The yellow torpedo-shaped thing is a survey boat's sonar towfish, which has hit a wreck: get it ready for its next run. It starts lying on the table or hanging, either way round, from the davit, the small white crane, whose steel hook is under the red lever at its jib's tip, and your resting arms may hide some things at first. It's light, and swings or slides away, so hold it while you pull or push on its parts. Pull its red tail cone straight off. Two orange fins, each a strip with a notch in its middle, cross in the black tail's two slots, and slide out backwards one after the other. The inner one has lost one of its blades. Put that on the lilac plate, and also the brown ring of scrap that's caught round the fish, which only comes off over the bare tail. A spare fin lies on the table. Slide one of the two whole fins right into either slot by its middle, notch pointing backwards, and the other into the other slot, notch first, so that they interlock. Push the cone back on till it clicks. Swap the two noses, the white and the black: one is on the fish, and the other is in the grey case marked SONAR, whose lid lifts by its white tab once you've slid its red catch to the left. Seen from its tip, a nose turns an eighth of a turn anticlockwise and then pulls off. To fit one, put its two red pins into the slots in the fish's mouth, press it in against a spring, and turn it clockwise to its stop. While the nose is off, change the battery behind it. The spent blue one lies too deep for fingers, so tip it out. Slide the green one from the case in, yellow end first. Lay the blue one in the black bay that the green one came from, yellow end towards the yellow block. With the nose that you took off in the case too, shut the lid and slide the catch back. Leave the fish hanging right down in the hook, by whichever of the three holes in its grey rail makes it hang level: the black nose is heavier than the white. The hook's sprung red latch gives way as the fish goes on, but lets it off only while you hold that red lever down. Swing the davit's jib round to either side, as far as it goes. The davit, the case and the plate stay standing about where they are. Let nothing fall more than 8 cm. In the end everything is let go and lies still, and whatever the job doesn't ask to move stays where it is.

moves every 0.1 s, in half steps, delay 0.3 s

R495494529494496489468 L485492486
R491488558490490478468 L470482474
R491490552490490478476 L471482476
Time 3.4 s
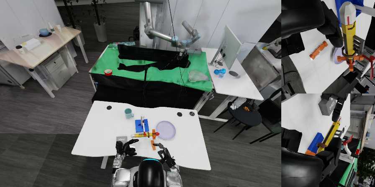C549 R535741315400506500498468595102e570743251 L502751330596473499491471405100e468746265

R494496544487492475489 L483480487506502511460
R494494544486490471500 L490484491507504527460
R494488551487486464500 L492488494508506540464
R496490548487486462500 L492490501509504544480
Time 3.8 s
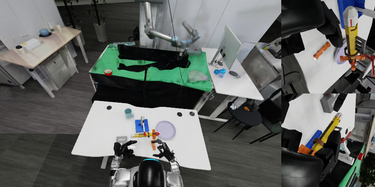C549 R534739323401515495491471595074e573745260 L499750327597475499491470405096e466745263

R498494543487488462500 L493492509509502544490
R502494542487488462500 L495492515509502544500
R505496539487490462500 L495494521507502544500
R507496538487490462500 L495496523505502545500
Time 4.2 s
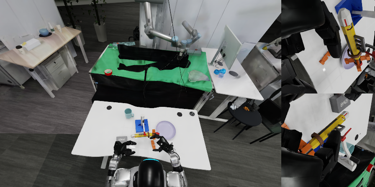C549 R532737332407534484476480595073e578743274 L498748326600496494493473404058e462743264

R507494538489490462500 L497500527506502547500
R509492537489490462500 L495502529506500547500
R509496526491494475500 L497504535506500547500
R512498517496500489500 L496504537505498545500
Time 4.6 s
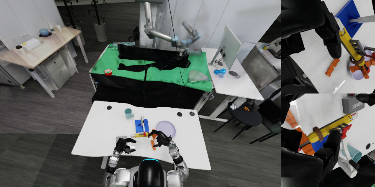C549 R530735337419552472463492593073e582737289 L498746329597522491496477403057e457741270

R510498511 L495508540505496545500
R508490512504506499500 L494510542506496547500
R508490512504506499500 L492512545506496547500
R508490512504506499500 L491516548506494547500
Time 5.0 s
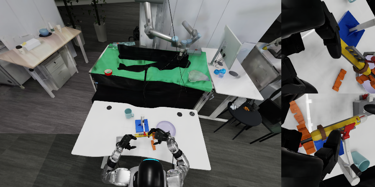C549 R530736340429560464457503590073e582731297 L500745336586549490499481402057e454738283

R506488511506504500500 L489520548506492547500
R505490509 L490520550508492548500
R504494505 L487514536507492532500
R501496504 L486514532506492530500
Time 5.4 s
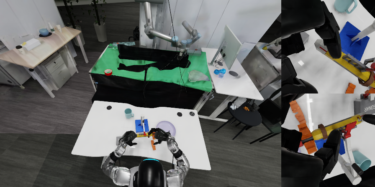C549 R531735341429561465458503591073e583731297 L501747342573568491502485401057e455734294

L490512531509494526500
L492508537510494528500
L490504527508494518500
L490502525508492516500
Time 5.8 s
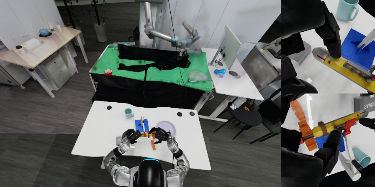C549 R531734341428561467459502591073e583731297 L501750347557582493505488401057e457731301

L490502525509494514500
L491502529510494518500e507484519
L491500529510494518500
L495502523508496516500
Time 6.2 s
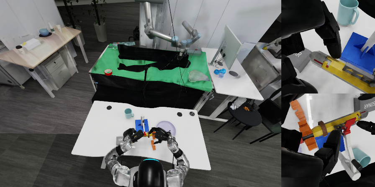C549 R531734341428561467459501591073e583731297 L501753349547588495506491401057e459729304

L494502519506494511500
L493496515505494507500
L493490515505494502500
L493486515507496502500
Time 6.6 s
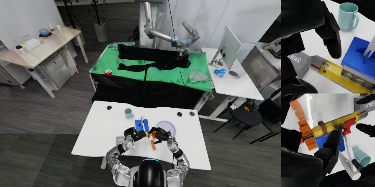C549 R531734341428561467459501591073e583731297 L501755351539592498507495400057e460728307

L493486517506496500500
L493486517506496500500
L493486515506496500500
L495490510504496501500
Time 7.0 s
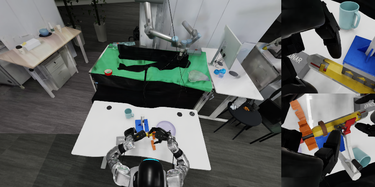C549 R531734341428561467459501591072e583731297 L501756351537593498507495400057e461728307

L496494506
L499498503
hold
hold
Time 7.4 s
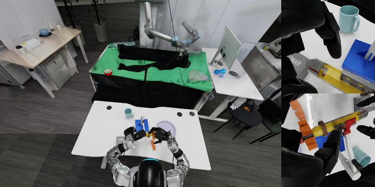C549 R531734341428561467459501591072e583731297 L500754353537593500509497400057e461728308

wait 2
L504510501502498499500
L505518502
L508524504501498497500
L505522502
L506518500500498500500
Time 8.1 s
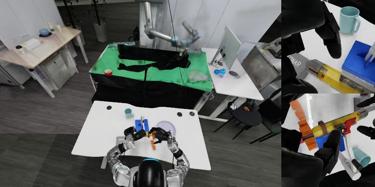C549 R531734341428561467459501591072e583731297 L501755354537593502510498400057e461728308

L506516498
L506520498
L506522498
L506516498
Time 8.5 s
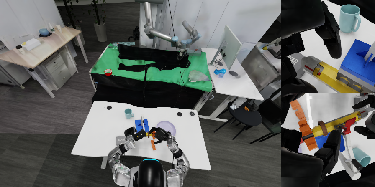C549 R531734341428561467459501591072e583731297 L501758355538593503511499401057e463730307

L505512496498500501460
L502508495498500501460
L502508495497502499460
L501506496498502501471
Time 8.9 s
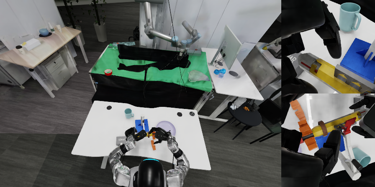C549 R531734341428561467459501591072e583731297 L502760355537593504512499401052e464731306

L501506496498502501476
L501506496498500501476
L501506496498500501476
L501504496
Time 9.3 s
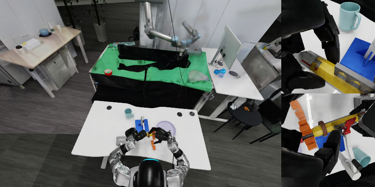C549 R531734341428561467459501591072e583731297 L502760355538593504512499401028e464732306

L501504496
L499504496
L499504496
hold
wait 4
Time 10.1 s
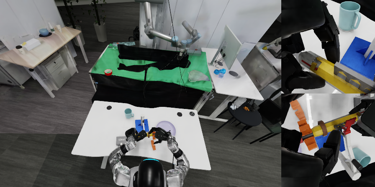C549 R531734341428561467459501591072e582731297 L502761354538593503512499401028e464731307

R477502500 L498494501497500510490
R457504498503500501500 L496488499496500518490
R459506497 L496488499496498518490
R468510494 L498494501499498509490
R472510493504500499500
R475508494
R487512492
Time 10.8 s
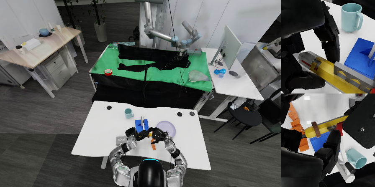C549 R526735341428561468460500591072e579732299 L502759354530596501513498401028e465730309

R496516489
R500518487
R499512490
R500512494
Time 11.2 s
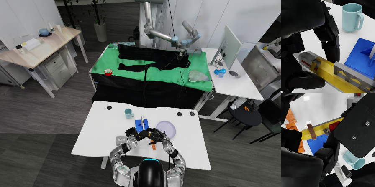C549 R522737341428561469460499592072e577733299 L502759354529596501513497401028e466730309

R500514494
R499518492
R500516494
R501512496
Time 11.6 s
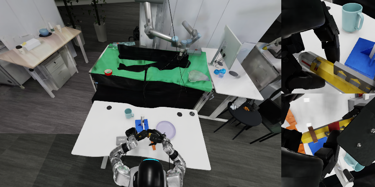C549 R522739339427561469460499592072e578735297 L502760354529596501513497401028e466730309

R501512496 Le496492506
R501512496 Le496492506
R501510496
R501510496
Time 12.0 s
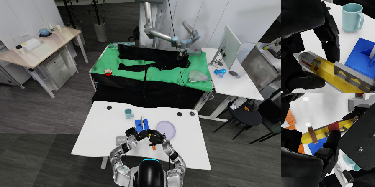C549 R522739339427562470459497591072e578735296 L502759354529596502513498401028e466730309

R501510496
R501510496
R501510496
R501508496
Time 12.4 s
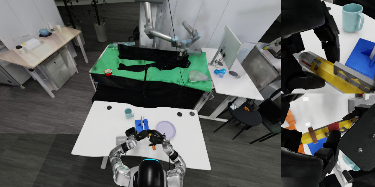C549 R522740339427562470459496591072e578735296 L502759354529596501513498401028e465729310

R502508495
R502508495
R501508496
R501508496
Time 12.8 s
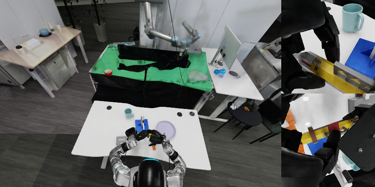C549 R522740339428562470459496591072e578735296 L502759354529596502513498401028e465729310

R501508496
R501508496
R501508496
R501508496
R501508496 L501494497
R501508496 L501490496
R501508496 L500484494
R501508496 L499482496
R501508496 L499488498
R501508496 L497494499
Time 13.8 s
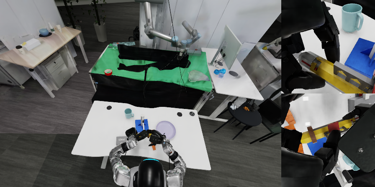C549 R522740339427562470459496591072e578735296 L502759354529596501513497401028e465728310

R502508495 L498498494
R502508495 L499498490
R501508496 L499498484
R501508496 L500498483
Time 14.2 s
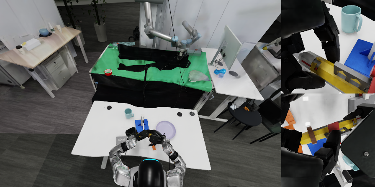C549 R522740339427562470459496591072e578735296 L502757353529596501512498401028e465727310

R502508495 L500498487
R502508495 L500498487
R502508495 L498498488
R501506496 L499498484
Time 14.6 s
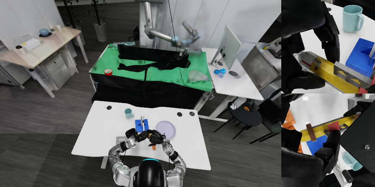C549 R522740339427562471459496591072e578735296 L502757351529596501513498401028e464726310

R502506495 L500500483
R502508495 L498500488
R501506496 L498502494
R502508495 L495502498
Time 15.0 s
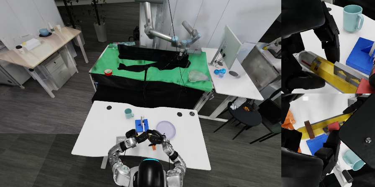C549 R522740339427562471459496591072e578735296 L503756349529596502512498401028e463726310

R502508495 L496502499
R502508495 L496502499
R502508495
R502508495
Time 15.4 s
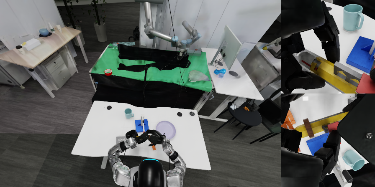C549 R522740339427562471459496591072e578735296 L503756348529596502513498401028e463726310

R502508495
R501506496
R502508495
R502508495
R502506495
R502508495
R504496494 L500512487
R506484492 L500524477
R507472489 L503534473501512497490
R507464489 L506538481502524493490
R528470495503512497481 L506550494503532490490e458460496
R549482500508524493481 L513560500502536489490
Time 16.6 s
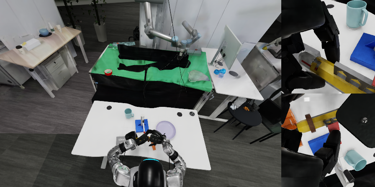C549 R523739339428562470460499592072e578735296 L502760345529596500513496401028e461727308

R565506503511532488486 L513562506502536489490
R567522509514534485495 L507562508503534490490
R549516508512524487500 L503542509504526494490
R544522510512520487500 L500522506503514497490
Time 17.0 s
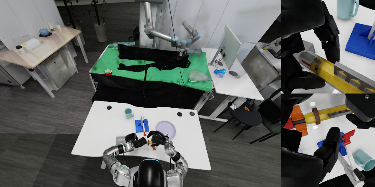C549 R530739337428565475471504596055e582734294 L502769344535594495494496400028e456723307

R546532511513522483500 L501508502502506499490
R542532511511520483500
R538538512512520479500
R534544512510520480500
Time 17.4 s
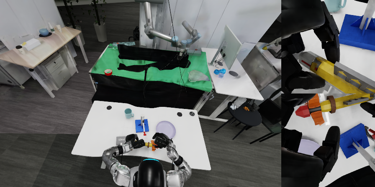C549 R538745337431571485484505599055e585735288 L503774345538592492484498401028e455723306

R530540508508518480500
R522534509508516480500
R513530508507516483500
R511530507505514483500
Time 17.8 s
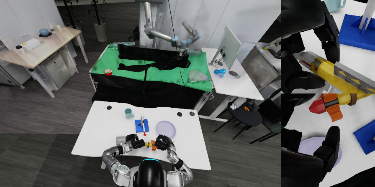C549 R545754337439579495497504600055e586736283 L503774345538592492484498401028e455723306

R509524507505512485500
R505518507504510486500
R500512506504510486500
R498508507504508488500
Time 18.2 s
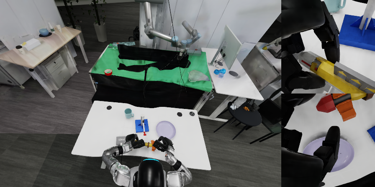C549 R547762337448585501508503600055e584738282 L503775345537593493484499401028e455723306

R498506507504508488500
R496508508504508488500
R496506508504508488500
R498500507506504492500
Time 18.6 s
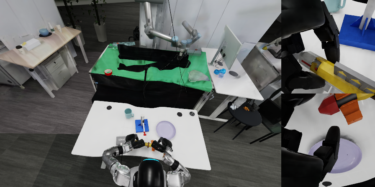C549 R547765337453588502513504599055e582739283 L503775345537593493484499401028e455723306

R499494509507500495500
R499490509508498499500
R498490511506498500500
R497488510506498500500
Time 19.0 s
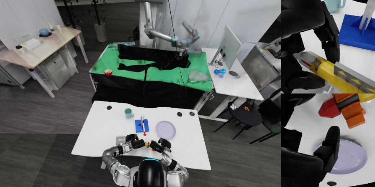C549 R547768337459591503518504598055e580740285 L503775345537593493484499401028e455723306

R499488509506498500500
R498490507
R498492505
R499494504
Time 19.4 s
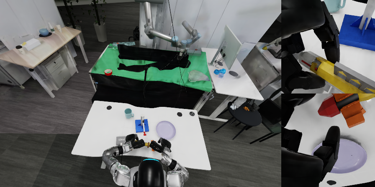C549 R547767337459591504517503598055e580740285 L503775345537593493484499401028e455723306

R499496504
hold
hold
hold
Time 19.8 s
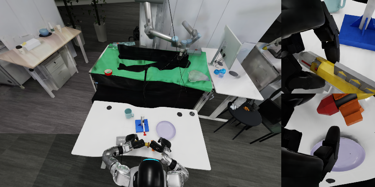C549 R547767338459591505517502599055e580740285 L503775345537593493484499401028e455723306

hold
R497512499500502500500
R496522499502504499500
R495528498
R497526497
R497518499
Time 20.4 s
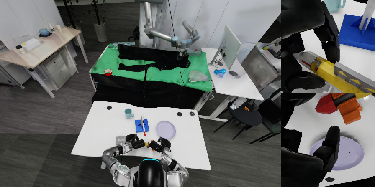C549 R546767338459591507517501599055e580740285 L503775345537593493484499401028e455723306

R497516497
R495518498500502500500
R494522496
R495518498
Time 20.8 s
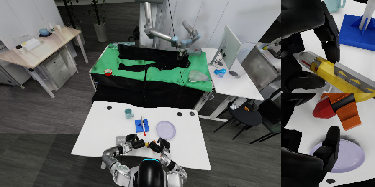C549 R546770338459591508518499598055e577742283 L503775345537593493484499401028e455723306

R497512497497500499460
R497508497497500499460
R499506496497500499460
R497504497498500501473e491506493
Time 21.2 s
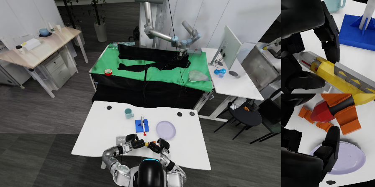C549 R545772338460591509519499598050e576743282 L503775345537593493484499401028e455723306

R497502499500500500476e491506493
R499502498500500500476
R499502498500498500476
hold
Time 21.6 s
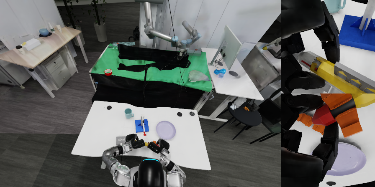C549 R545773338460591508519500598028e576743282 L503775345537593493484499401028e455723306

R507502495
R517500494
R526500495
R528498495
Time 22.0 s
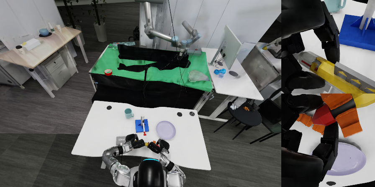C549 R545773338460591508519499598028e576744281 L503775345537593493484499401028e455723306

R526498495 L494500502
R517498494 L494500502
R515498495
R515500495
